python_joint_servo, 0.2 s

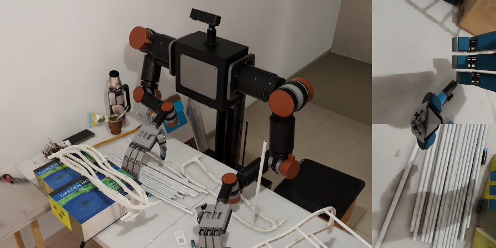R joints 120 -102 1 72 -43 -74 -95, 364 -64 84, -21 -5 -98, -91 37 18, 140, tips -101 -34 149, -163 -199 128, -134 -218 126, -104 -235 124. L joints -93 -81 -76 77 -95 34 -78, 548 475 50, -14 31 -94, 65 75 14, 36, tips -100 62 138, -103 122 138, -68 122 129, -39 133 121. Camera 1417 1106 1380, -62 -55 -56, -67 75 0
right.servo_j([2.096, -1.788, 0.025, 1.259, -0.743, -1.284, -1.665])
right.gripper.move(0.140)
right.move_thumb(-0.101, -0.034, 0.149)
right.move_index(-0.163, -0.199, 0.128)
right.move_middle(-0.134, -0.218, 0.126)
right.move_ring(-0.104, -0.235, 0.124)
left.servo_j([-1.630, -1.419, -1.328, 1.341, -1.660, 0.587, -1.363])
left.gripper.move(0.036)
left.move_thumb(-0.100, 0.062, 0.138)
left.move_index(-0.103, 0.122, 0.138)
left.move_middle(-0.068, 0.122, 0.129)
left.move_ring(-0.039, 0.133, 0.121)

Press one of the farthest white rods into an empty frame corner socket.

right.servo_j([2.109, -1.783, 0.009, 1.264, -0.732, -1.293, -1.659])
right.gripper.move(0.142)
right.move_thumb(-0.101, -0.035, 0.149)
right.move_index(-0.162, -0.199, 0.128)
left.servo_j([-1.725, -1.448, -1.341, 1.161, -1.575, 0.648, -1.469])
left.gripper.move(0.035)
left.move_thumb(-0.101, 0.061, 0.138)
left.move_middle(-0.067, 0.122, 0.129)
